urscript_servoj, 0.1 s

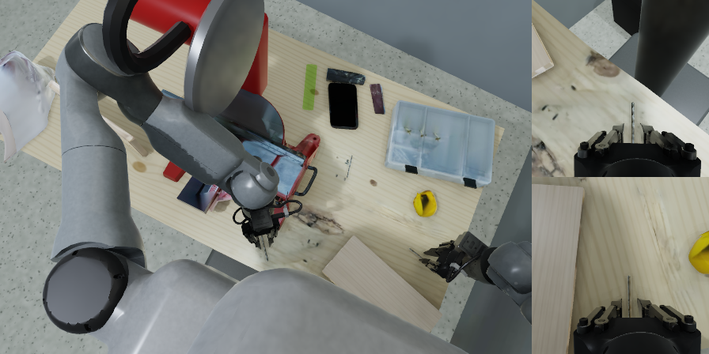R joints 58 22 -131 107 43 -21 -32, 355 -322 20, 4 21 -98, 98 -20 0, 24. L joints 151 53 -76 -119 -16 18 38, 194 69 22, -28 -25 -93, -65 76 0, 24. Camera 100 19 1022, 25 13 -96, 44 -90 0
servoj([1.0140, 0.3912, -2.2938, 1.8629, 0.7513, -0.3723, -0.5546]) # right
rq_move(187) # right
servoj([2.6433, 0.9282, -1.3316, -2.0830, -0.2756, 0.3064, 0.6677]) # left
rq_move(186) # left

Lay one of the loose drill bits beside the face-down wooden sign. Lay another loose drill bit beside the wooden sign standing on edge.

servoj([0.9954, 0.3989, -2.2881, 1.8560, 0.7564, -0.3662, -0.5452]) # right
rq_move(188) # right
servoj([2.6545, 0.9321, -1.3260, -2.0718, -0.2677, 0.3007, 0.6597]) # left
rq_move(187) # left
